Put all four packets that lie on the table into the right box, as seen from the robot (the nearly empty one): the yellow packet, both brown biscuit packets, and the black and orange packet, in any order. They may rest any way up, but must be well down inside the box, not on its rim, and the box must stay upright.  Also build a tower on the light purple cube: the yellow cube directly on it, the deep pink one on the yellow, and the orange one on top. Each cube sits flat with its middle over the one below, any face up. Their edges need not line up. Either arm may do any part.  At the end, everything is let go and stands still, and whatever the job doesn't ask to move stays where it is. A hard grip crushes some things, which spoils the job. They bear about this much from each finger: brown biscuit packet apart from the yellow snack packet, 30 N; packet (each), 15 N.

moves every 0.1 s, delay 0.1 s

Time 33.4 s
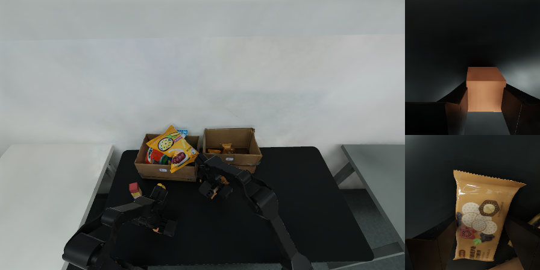C549 R513731356510599507428502569053 L446730308501600499596499471027

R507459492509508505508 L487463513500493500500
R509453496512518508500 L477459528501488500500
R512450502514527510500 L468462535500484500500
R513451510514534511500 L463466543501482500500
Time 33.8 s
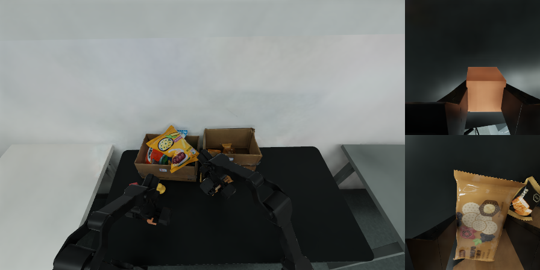C549 R516715354506598518440489580053 L440716316501600498599499483027

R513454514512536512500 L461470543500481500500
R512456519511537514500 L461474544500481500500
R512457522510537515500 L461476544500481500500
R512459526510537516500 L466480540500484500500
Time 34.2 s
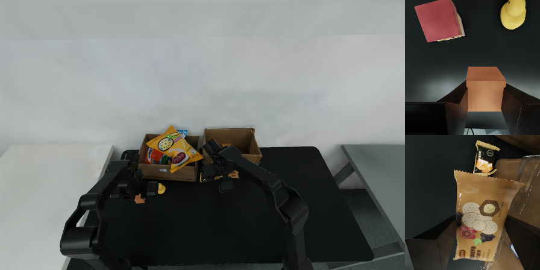C549 R521697361504594534489467594053 L425705334501600499600499509027

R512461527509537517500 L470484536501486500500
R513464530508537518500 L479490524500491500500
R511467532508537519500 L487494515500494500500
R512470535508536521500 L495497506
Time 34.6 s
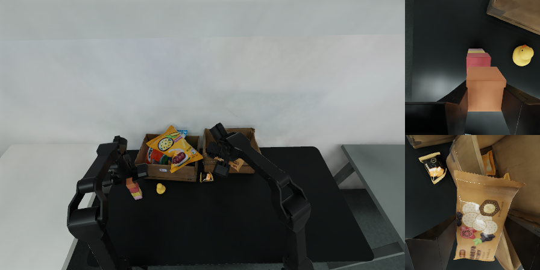C549 R525682373504590544545459580053 L415699347501600499597499526027

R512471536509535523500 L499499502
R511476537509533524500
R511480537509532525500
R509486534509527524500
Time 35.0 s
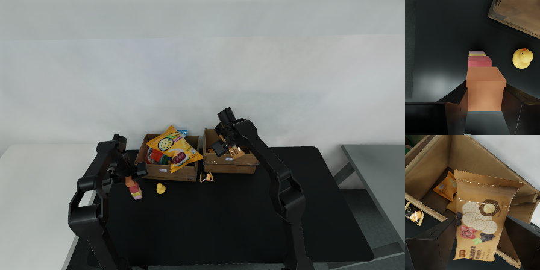C549 R530673388503584554586471541053 L415699348501600499596499527027

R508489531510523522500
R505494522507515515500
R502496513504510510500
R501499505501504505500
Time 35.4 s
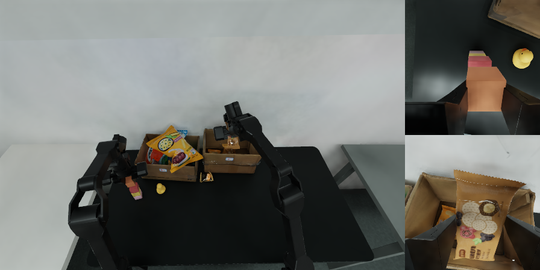C549 R534670399500578563599491511053 L415699348501600499596499527027

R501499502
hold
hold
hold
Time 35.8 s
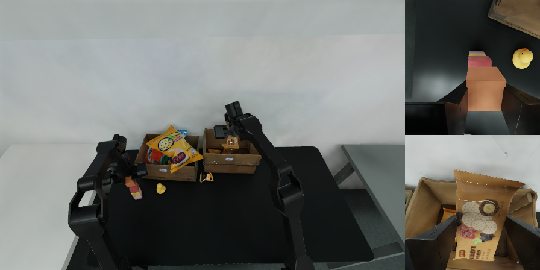C549 R534670400499578563599494509053 L415699348501600499596499527027

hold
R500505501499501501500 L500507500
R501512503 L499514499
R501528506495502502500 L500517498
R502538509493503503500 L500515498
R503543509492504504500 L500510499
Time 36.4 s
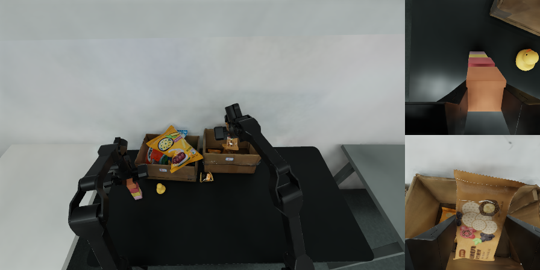C549 R534677401499580560600496507053 L415704348501600499596499527027

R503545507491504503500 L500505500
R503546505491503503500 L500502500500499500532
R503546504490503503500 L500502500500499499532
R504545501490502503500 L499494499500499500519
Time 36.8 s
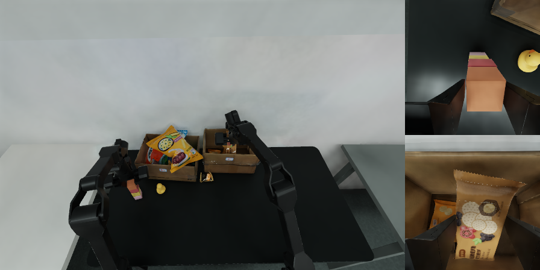C549 R536695403498586550600501502053 L414706348501600499596499527049

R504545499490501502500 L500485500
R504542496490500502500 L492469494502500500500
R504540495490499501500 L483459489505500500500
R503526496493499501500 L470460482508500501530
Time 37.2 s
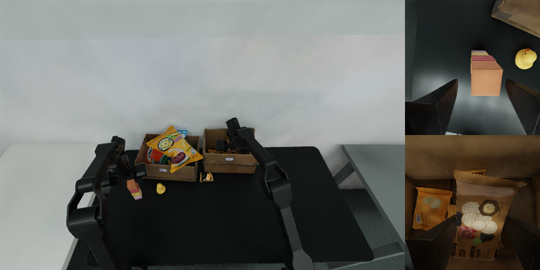C549 R538712402496592538600505499053 L412698347501600501596499528057

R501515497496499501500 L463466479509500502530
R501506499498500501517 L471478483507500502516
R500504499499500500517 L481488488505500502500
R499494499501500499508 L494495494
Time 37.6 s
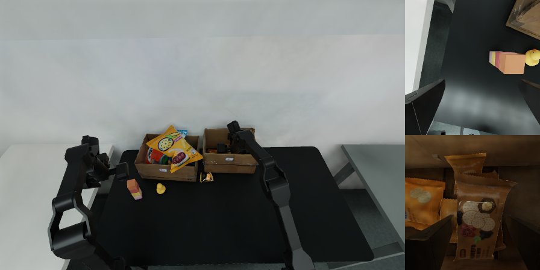C549 R538718401495594533600506499067 L400686340499599512596498528086

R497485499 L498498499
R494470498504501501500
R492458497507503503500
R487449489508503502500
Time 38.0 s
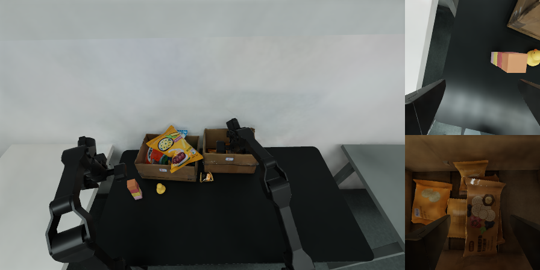C549 R537710400494593536600506499070 L399685340498599513596498528086

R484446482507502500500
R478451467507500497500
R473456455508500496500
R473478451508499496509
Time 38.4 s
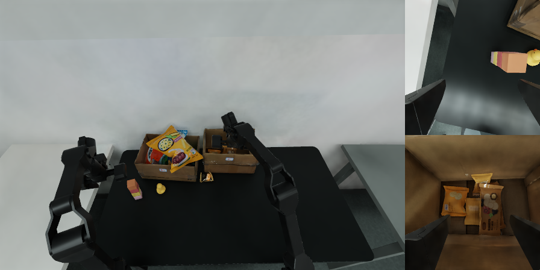C549 R529689392497589546600505498070 L399685340498599513596498528086

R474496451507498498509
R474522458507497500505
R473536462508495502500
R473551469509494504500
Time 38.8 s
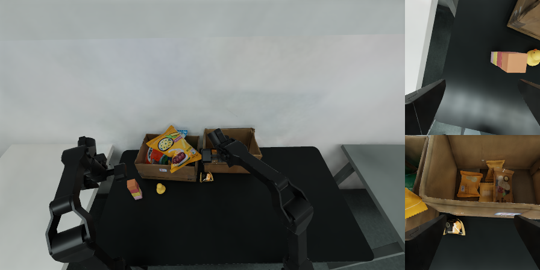C549 R518689374497583556600502502081 L399685340498599513596498528086

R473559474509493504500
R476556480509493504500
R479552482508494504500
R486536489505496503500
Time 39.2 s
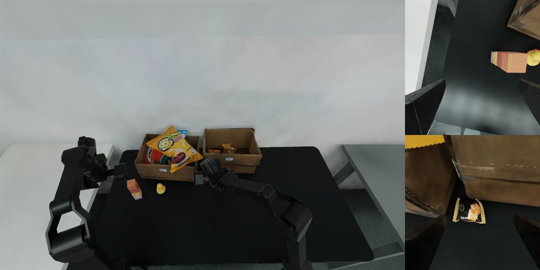C549 R507711364487575565599507513080 L399685340499599513596498528086

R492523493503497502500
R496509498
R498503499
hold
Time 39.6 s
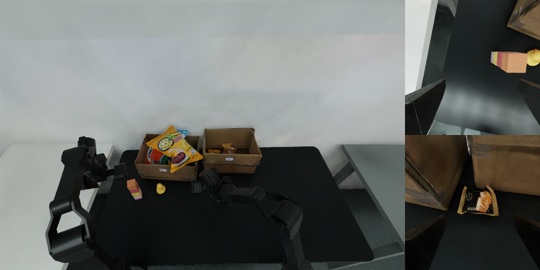C549 R505719361483572568598509516080 L399685340499599513596498528086

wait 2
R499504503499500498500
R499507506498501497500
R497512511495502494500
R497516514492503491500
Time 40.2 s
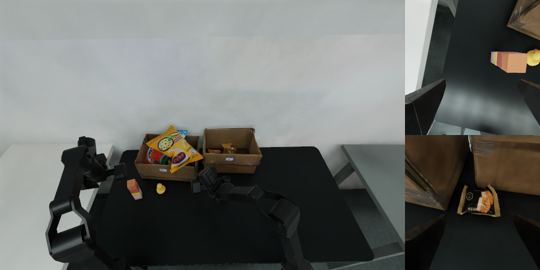C549 R504721363485574566599506516080 L399685340499599513596498528086

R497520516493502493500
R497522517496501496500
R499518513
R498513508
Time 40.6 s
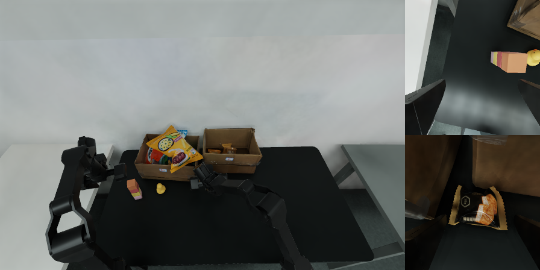C549 R503729369493580560599499513080 L399685340499599513596498528086

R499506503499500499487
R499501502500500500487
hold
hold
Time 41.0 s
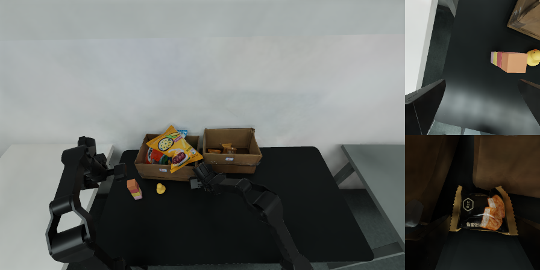C549 R503731370493580560599499513070 L399685340498599513596498528086

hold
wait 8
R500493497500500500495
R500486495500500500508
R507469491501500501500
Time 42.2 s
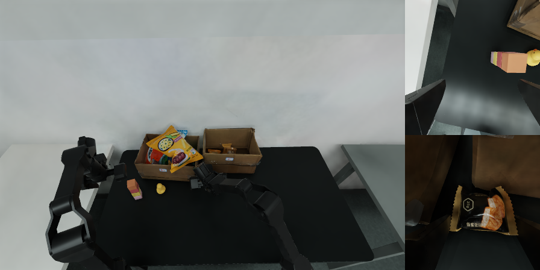C549 R503730370493580560599499513070 L399685340498599513596498528086

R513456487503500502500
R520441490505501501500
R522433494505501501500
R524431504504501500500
